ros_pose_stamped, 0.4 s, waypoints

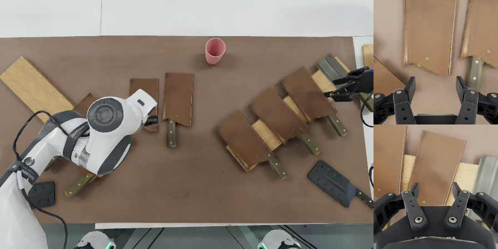R 650 -536 133, 11 30 -95, 73 -67 -13, 64. L 534 158 123, 9 1 -100, 4 -100 -1, 63. Camera 436 -8 860, 12 0 -99, -1 -100 0
right_pose: {position: {x: 0.6504, y: -0.5361, z: 0.1327}, orientation: {x: -0.907, y: -0.389, z: -0.112, w: 0.118}}
right_gripper: {position: 0.0638}
left_pose: {position: {x: 0.5341, y: 0.1575, z: 0.1232}, orientation: {x: -0.999, y: -0.022, z: -0.043, w: 0.006}}
left_gripper: {position: 0.0631}

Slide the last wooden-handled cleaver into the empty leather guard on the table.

right_pose: {position: {x: 0.6423, y: -0.6963, z: 0.1251}, orientation: {x: -0.946, y: -0.312, z: -0.076, w: 0.044}}
right_gripper: {position: 0.0635}
left_pose: {position: {x: 0.5340, y: 0.1576, z: 0.1233}, orientation: {x: -0.999, y: -0.022, z: -0.043, w: 0.006}}
left_gripper: {position: 0.0634}
